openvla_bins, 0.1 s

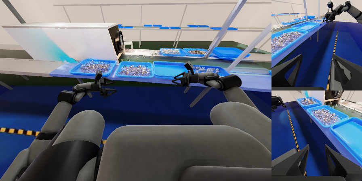R 279 -79 546, -72 -4 69, 58 -59 57, 47. L -147 -28 516, 91 -6 42, 34 68 -65, 89. Base. Camera 461, 0 -69 -72

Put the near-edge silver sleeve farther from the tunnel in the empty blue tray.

128 124 124 128 128 128 132 128 124 123 128 129 128 252 128 128 128
